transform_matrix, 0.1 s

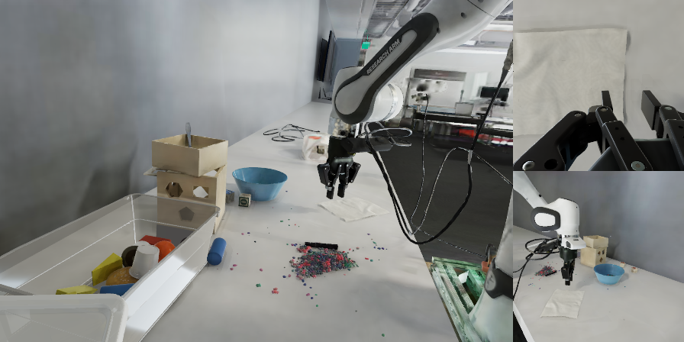R 289 350 58, 0 -1 -100, -68 74 0, 35. Camera -619 355 371, 93 24 -29, 27 -96 7
matrix: -0.738 -0.675 0.000 0.289 -0.675 0.738 -0.006 0.350 0.004 -0.004 -1.000 0.058; gripper: 0.035

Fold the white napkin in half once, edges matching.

matrix: -0.737 -0.675 0.000 0.289 -0.675 0.737 -0.001 0.350 0.001 -0.001 -1.000 0.056
